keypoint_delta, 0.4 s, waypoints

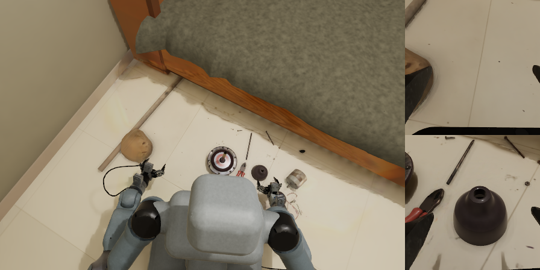R 400 1399 216, -9 58 81, 99 0 11, 101. L -250 1294 295, 28 59 76, 94 -3 -33, 101. Camera 1515, 1 94 33, 100 -1 0

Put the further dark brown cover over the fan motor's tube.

R499520494502500501502500498
